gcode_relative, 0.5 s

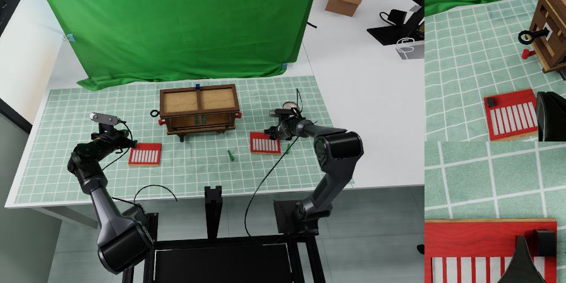R 350 -271 27, 33 -4 -94, -9 -100 1, 39. L 264 318 237, 72 -19 -67, -25 -97 0, 0. Camera -170 45 951, 48 -3 -88, -5 -100 1

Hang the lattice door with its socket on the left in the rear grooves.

T1 G91 G1 X0.9 Y0.1 Z-0.8 A0.0 B0.0 C0.0 S39.6
